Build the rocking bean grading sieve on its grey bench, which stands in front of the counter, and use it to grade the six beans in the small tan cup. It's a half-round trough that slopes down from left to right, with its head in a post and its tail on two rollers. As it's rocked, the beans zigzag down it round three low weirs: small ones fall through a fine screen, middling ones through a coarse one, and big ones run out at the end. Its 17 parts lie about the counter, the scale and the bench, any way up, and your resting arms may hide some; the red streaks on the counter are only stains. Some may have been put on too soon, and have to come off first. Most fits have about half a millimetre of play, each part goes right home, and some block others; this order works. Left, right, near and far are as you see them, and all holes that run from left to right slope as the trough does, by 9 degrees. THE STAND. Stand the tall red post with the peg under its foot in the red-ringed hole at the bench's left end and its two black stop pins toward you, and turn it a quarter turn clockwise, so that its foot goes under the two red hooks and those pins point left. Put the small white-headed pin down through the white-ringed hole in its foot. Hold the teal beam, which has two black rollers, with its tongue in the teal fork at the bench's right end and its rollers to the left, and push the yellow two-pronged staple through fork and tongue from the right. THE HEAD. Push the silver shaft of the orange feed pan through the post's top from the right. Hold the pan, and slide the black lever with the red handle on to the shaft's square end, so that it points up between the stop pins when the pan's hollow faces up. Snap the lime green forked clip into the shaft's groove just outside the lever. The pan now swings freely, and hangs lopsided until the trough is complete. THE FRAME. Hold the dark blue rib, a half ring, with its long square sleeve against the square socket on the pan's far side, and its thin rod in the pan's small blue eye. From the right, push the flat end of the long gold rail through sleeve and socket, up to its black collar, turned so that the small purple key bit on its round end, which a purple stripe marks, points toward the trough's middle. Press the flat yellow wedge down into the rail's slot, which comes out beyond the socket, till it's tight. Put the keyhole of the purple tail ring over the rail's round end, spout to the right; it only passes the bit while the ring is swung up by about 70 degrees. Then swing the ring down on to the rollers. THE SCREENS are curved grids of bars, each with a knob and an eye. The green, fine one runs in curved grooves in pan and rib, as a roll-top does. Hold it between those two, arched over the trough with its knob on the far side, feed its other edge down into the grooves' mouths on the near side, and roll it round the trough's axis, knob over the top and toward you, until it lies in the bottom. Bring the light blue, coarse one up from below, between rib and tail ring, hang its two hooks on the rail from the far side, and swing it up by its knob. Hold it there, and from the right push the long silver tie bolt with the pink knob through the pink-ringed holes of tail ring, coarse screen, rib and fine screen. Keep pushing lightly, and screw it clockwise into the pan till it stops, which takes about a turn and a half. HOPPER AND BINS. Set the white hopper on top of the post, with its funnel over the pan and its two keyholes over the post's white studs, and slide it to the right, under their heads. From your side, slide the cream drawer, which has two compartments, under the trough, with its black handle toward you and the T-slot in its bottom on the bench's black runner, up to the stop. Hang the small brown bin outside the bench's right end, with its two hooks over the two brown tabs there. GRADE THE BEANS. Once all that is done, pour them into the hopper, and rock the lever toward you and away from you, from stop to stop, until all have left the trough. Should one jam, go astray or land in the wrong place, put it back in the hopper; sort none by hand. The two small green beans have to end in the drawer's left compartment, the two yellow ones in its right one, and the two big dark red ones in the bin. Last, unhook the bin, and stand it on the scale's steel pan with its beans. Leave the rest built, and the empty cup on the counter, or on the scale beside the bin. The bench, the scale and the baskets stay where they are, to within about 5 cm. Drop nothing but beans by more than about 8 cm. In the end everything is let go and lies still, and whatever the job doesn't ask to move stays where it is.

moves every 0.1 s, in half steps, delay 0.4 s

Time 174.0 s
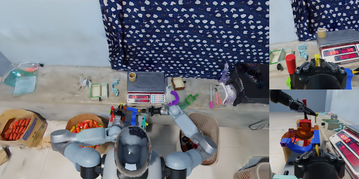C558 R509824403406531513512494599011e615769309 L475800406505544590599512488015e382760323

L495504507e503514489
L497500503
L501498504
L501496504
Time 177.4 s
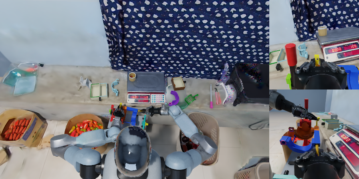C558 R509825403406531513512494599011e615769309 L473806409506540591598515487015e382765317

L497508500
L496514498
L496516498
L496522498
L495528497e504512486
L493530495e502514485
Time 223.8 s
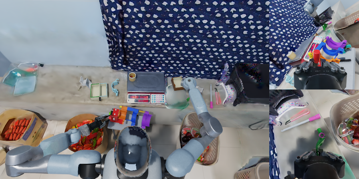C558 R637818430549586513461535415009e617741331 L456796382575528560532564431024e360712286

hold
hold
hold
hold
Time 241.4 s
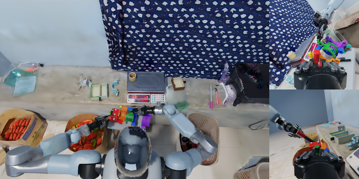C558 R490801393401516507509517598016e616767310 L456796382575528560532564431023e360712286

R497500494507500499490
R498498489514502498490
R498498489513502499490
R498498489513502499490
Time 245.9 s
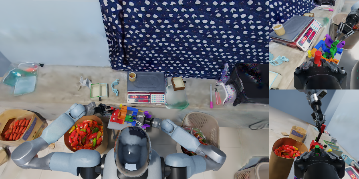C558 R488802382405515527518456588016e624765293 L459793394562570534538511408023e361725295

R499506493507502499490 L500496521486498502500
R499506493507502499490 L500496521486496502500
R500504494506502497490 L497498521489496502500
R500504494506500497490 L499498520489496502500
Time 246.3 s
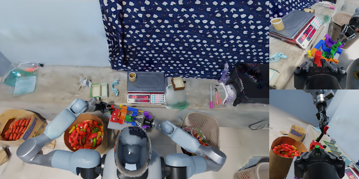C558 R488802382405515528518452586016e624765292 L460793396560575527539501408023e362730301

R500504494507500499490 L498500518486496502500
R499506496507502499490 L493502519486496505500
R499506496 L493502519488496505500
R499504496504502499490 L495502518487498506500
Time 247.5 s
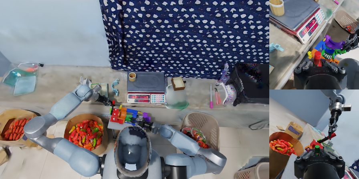C558 R488803379406513533519439577016e624766289 L461795403556583504545474415023e371712325

R499506496507500499490 L495508515484496503500e540458542
R499504496506500500490 L493508517483496505500e544460544
R500504497504502499490 L490508519487496506500
R499506496506502497490 L492508518487496504500
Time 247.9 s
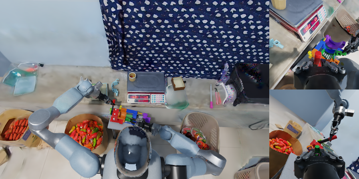C558 R487804378407512535519435574016e623767287 L461796405554584496547466419023e376705333

R499506496507502499490 L495508515486496502500
R499506496506502500490 L495510515484496503500e552472540
R499506496506500500490 L494510514486496505500e549474537
L491506514494498505500
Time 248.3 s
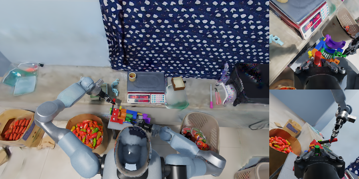C558 R487804378407511536519432571016e623767286 L461798407552584487550458424023e385698341

L493502507
L497498503
hold
hold
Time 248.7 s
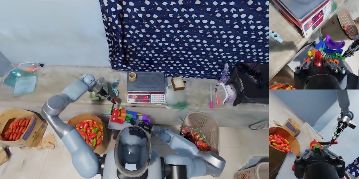C558 R487805377408510537519429568016e623768285 L461799409551584479552451430023e393695348

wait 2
R497504497506502497490
R497508494513504496490
R496508493514504498490
R496508493514504498490
R497504497509502498490
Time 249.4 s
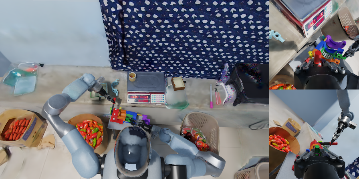C558 R487805377408510537519428567016e622768285 L460799409550584479552451430023e394694349

hold
hold
hold
R501500501500500500514 L499502501501500499517
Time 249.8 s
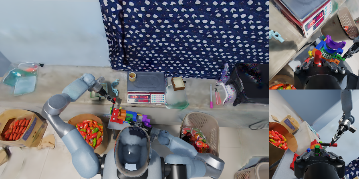C558 R486806376409508540519421559016e622770283 L461799409551584479552451430023e394694349

R501500501500500500510 L499502501501500499517
R500500500500500500508 L500500500500500500512
R499498501
hold
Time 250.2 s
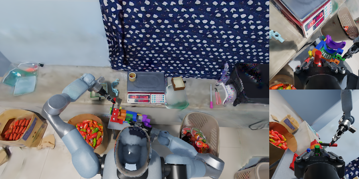C558 R486806376409507540519421558016e621770283 L461799409551584479552451430026e394694349

hold
hold
hold
hold
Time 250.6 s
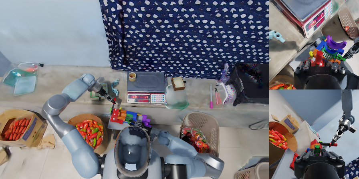C558 R486806376409508540519421558025e622769283 L460799409551584480552452430040e393694348

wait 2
R529498487 L484476503
R555496475 L468452510
R546500480 L469456517
R544496490494508503518 L474468518504504502492e524462503
R561492499490514504518 L472470517505512503492e538456512
R560498498490512501513 L471470521508514506494
R558494505490514501500 L480486520510516505500
R565494509487518504500 L492500515510520505500
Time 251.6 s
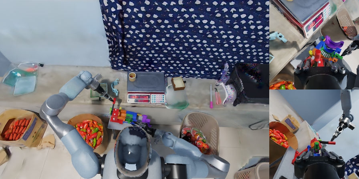C558 R495806373409507541520422559027e626763280 L456792411551583479551451429039e394691347

R569496514486518502500 L498506513510520505500e537482518
R541498506490510501500 L498504507507512502500e532480512
R541494506491512502500e509472484 L495506507507512505500
R557494513487518504500e512460484 L495508510510518505500
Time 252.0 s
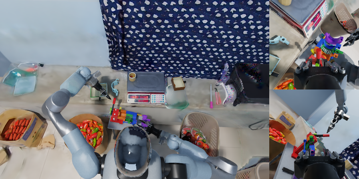C558 R508805374414509550529427562043e631753276 L452788414546586478543457421032e400686350

R570496515486518502500 L502508511510522505500
R541496506491510502500 L501506507505512503500
R539498505491510502500 L502506509505512503500
R556498512487516504500 L501510510508520503500
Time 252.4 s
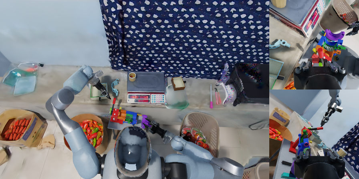C558 R520804377420512559537433565043e635745273 L452790416541588478534463414032e405683352

R570496515486520502500 L505510512511522503500
R538496506490510501500 L504506507507512502500
R537500505490510501500 L503506506505512503500
R556500512489516502500 L502508509508520503500
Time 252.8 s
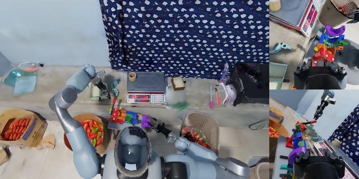C558 R532804380426516566546440565043e637737272 L452791418536591478524468408032e408684354

R569500514486518502500 L504510510511522503500
R539498508491510502500 L501506507507512502500
R539498508493510501500 L503506506505514503500
R558502510487516504500 L502508509508520503500
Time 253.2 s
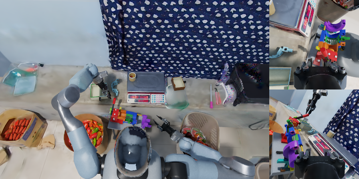C558 R543804383434520572554446565043e639727273 L453793420531593479512474404032e411684356

R569504514486518502500 L507510510510522505500
R538502506491510502500 L502506509505512503500
R538502506491510502500 L504506507507512502500
R559506512487516504500 L499508511510518502500
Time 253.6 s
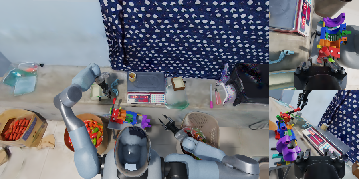C558 R555804386441525577562453563043e639719273 L453794422526595481500480402032e414684357

R570506515486518502500 L504510507510522505500
R542502508492510500500 L503506506505514503500
R541502509492510500500 L504506504505514503500
R557508513489516502500 L501508510508518503500
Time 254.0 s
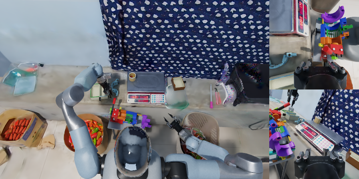C558 R567805388449530581570460559043e639712274 L454796424522596483489486402032e416684358

R570506518489518502500 L505510509511522503500
R545506511493510501500 L501506504507514502500
R545504511492510500500 L503504503505514503500
R560508513487516504500e495474510 L501508510508518503500
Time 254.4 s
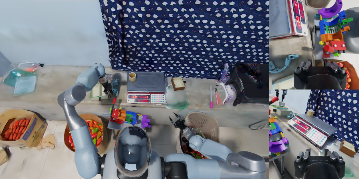C558 R578807390457536583577466554043e639706275 L454797426517598486477490403032e418683359

R571506519489518502500 L505508509510522505500
R542508508492510500500 L501506504505512503500
R544508507490510501500 L504504504505512503500
R559510512487516504500 L501508510508520503500
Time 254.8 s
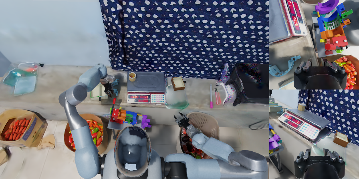C558 R590809393465542584583472548043e638702275 L455799428513599490465495407032e420683359

R574508520487518501500 L505510509511524503500
R543502512493510501500 L501506504507512502500
R546502512493510501500 L501504501504512502500
R560508513489516502500 L502506509508520503500
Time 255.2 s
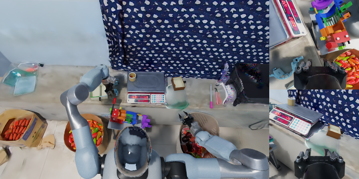C558 R601811395473548583588478541043e637699276 L456800430510599494453499411032e422682360

R574506520487518501500 L505508509510522505500
R543502512493510501500 L503506503505512503500e494502500
R545502514493512501500 L501506504505512503500e489504499
R559510515487516504500 L504508507507518502500
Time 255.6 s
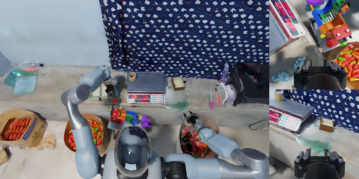C558 R612813397481554582593482534043e637698276 L457802432507600499442503418032e423681360

R573504521487518504500 L508512506510522502500
R547500514493512501500 L505508503507514502500
R545502514493512501500 L503506500504514502500
R559510515489516502500 L501506510508520503500
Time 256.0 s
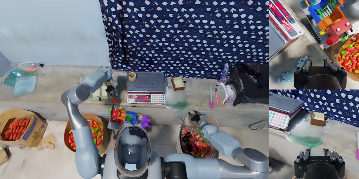C558 R624815399488561579596486525043e637699276 L457803434504600504433506426032e423681360

R575504521489518502500 L502508509510522505500
R547500514494512503500 L504506502505512503500e492504500
R547500514494512503500 L503506503505512503500e486506499
R559508515487516504500 L504508507507520502500
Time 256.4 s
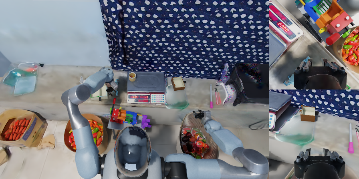C558 R635817401495567574598490516043e638703275 L458805435503600509424508436032e424681360

R575504521489520502500 L507512505508522503500
R549496518496512501500 L504508502506512500500
R549500515494512503500 L504508502504514502500
R562506515487516504500 L501506510508520503500
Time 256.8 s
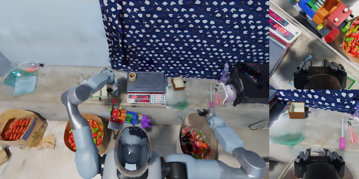C558 R646819402501573569600493506043e639711274 L459806437501599515416509447032e423681360

R574504520488520505500 L502510509510522505500
R549494518497514503500 L501506501505512503500e487506498
R550500514493514501500 L503506500504512502500e485508498
R552512510487514504500 L504508504507516502500
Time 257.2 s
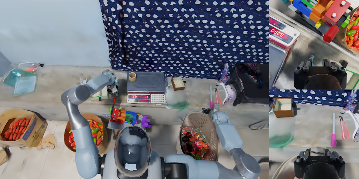C558 R657821404506578562600494497043e639724275 L460808439502598520410510459032e423681360

R570506510487516501500e502448568 L504510502507516502500
R577498508489518499500e499450565 L501508501504512502500
R562494506490514498500e497460551 L499504501503508500500
R541492504495508497500e498474528 L501508507508518503500
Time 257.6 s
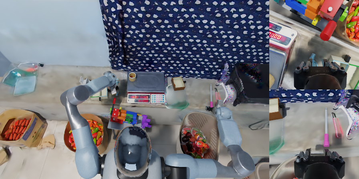C558 R665823408509581557599498488043e638730281 L461809441502597525405509470032e422682360

R520492501 L502514511512528505500
R504502496 L504516507512530505500
R502504496 L503516506510524505500
R502504496 L500514503507520505500e486512499
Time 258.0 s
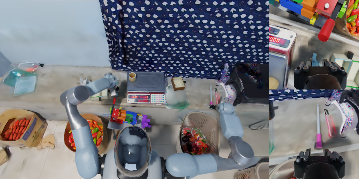C558 R675823409513585551598497479043e638723291 L462810442503595530402509483032e422682359

R502504496 L501512504508520503500e484512501
L505512506510520502500
L504514504508522503500
Re500488503 L500510500504512502500
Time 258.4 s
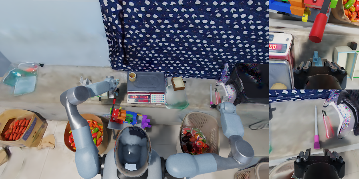C558 R676823409514585551598497479043e638723291 L463812445506593537400505504032e421683360

Re500488503 L497506497
R500496503
R497498503
hold
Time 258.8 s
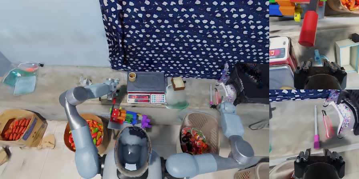C558 R676823409514585551598497479043e638722291 L464814446509590542401502517032e420684360

hold
hold
hold
hold
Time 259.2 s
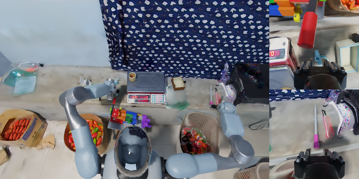C558 R676823408514585551598497479043e638721292 L464814446510590542402503517032e420684360

hold
R505520509501498504500 L500518503
R509536516501498507500 L501532504
R517538507500500506500 L501532504
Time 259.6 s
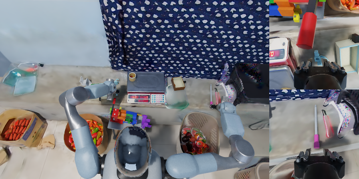C558 R676823409514585551598497479043e638721292 L464814446510590542401503517032e419685360

R517530504 L501526507
R514526504 L500524508
R505524506 L500524506
R505516503 L501516504
